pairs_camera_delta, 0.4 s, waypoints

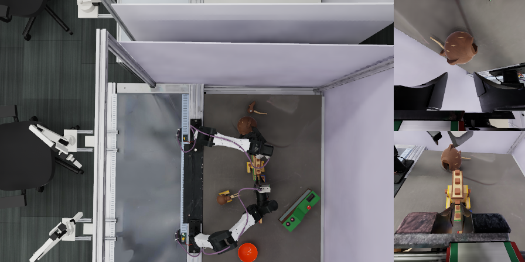R 351 260 1879, -5 -96 28, 100 -6 -3, 13. L 286 8 1843, 13 -27 95, -76 59 27, 67. Camera 2009, -3 -2 -100

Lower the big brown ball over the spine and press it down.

R: position x=+0 y=+0 z=+0 grip=-13 | L: position x=+9 y=-30 z=+8 rotation rx=+12.2 ry=-10.0 rz=+30.4 grip=+1
